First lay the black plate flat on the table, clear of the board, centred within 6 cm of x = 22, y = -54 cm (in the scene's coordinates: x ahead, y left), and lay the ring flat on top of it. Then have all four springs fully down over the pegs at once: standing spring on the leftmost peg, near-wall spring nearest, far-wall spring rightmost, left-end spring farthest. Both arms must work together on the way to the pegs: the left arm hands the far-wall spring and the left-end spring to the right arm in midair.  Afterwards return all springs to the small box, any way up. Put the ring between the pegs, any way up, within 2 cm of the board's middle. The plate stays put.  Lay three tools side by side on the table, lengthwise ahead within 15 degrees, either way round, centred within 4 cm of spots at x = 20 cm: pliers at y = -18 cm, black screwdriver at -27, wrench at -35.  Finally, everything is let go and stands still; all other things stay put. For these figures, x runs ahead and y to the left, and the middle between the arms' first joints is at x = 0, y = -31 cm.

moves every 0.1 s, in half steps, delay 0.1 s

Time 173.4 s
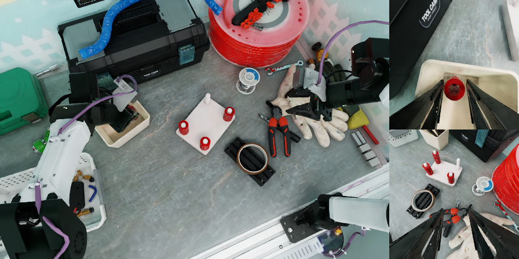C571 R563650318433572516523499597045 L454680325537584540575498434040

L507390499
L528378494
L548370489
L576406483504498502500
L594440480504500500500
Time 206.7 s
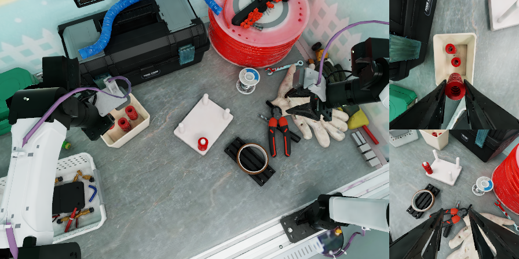C571 R563650318433572516523499597045 L444657310513595528565513425030

L503526503
L503534497494504500490
L504536495492504499490
L504528491491504501490
L505520489493502501490
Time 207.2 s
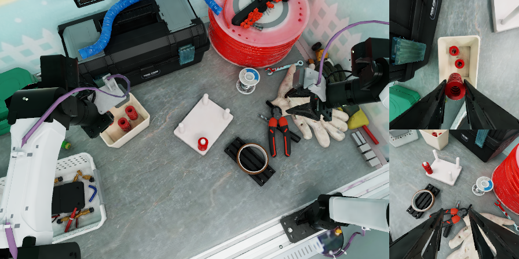C571 R563650318433572516523499597045 L444657311513595530565515426030

L503520488493502501490
L503520488493502501490
L503520488493502501490
L503520488493502501490
L503520488493502501490
L503520488493502501490
L504516491493502501490
L502510494
L503506497
L503506499
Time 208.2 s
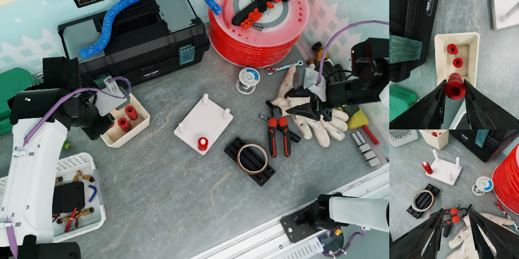C571 R563650318433572516523499597045 L444658310512595527565513425030

L503506499
L503506499
L503506499
L503506499
L501506498
L500504500
L502504501
L501504503
L501504503
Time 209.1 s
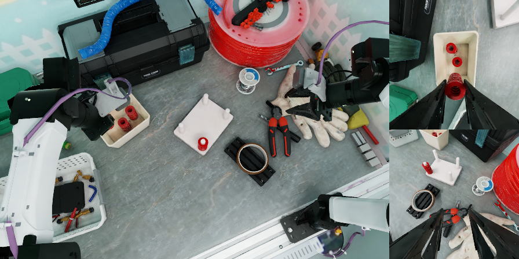C571 R563650318433572516523499597045 L444659310512596526565513425030

L501504503
L498532499494502500490
L496560494485504500490
L497584492478504500490
L499600491475504498490
L500598489475502498490
L500582489479502498490
L499566493483500500490
